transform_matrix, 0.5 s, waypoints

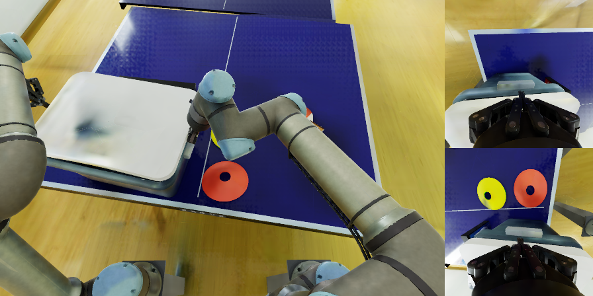R 445 112 306, 22 31 -92, -96 24 -15, 0. L 572 649 302, 6 -35 -93, 96 -22 15, 0. Camera -3 5 979, 50 1 -87, 0 -100 -1
right matrix: -0.171 -0.961 0.219 0.445 -0.920 0.235 0.313 0.112 -0.352 -0.148 -0.924 0.306; gripper: 0.000
left matrix: 0.261 0.963 0.064 0.572 0.910 -0.223 -0.350 0.649 -0.323 0.150 -0.935 0.302; gripper: 0.000

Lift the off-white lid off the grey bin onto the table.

right matrix: -0.167 -0.961 0.218 0.441 -0.919 0.232 0.319 0.083 -0.358 -0.147 -0.922 0.311
left matrix: 0.263 0.963 0.065 0.568 0.908 -0.224 -0.355 0.614 -0.327 0.152 -0.933 0.307
